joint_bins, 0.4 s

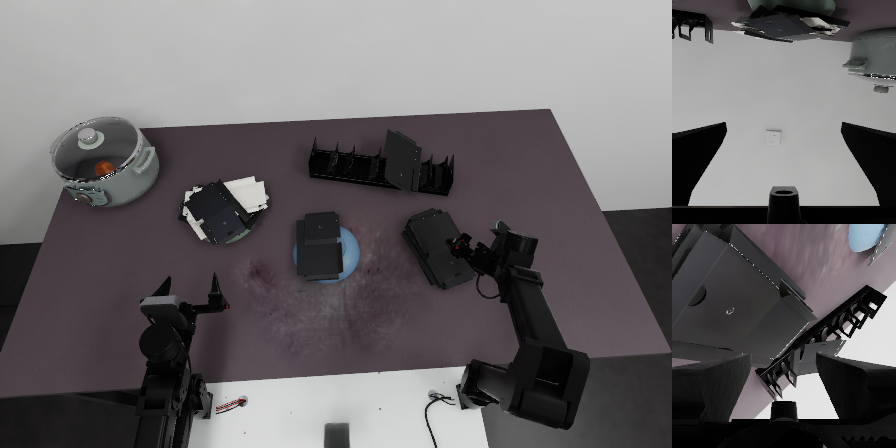R joints -22 71 38 -13 -36 23, 335 -323 119, 69 38 -62, 19 74 65, 59. L joints -2 4 9 -10 -1 -5, 243 319 183, 99 0 -14, -1 100 -9, 106. Camera -97 -3 986, 51 -1 -86, -3 -100 -1

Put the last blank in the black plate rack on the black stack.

168 138 130 160 183 108 144 128 128 128 128 128 128 255
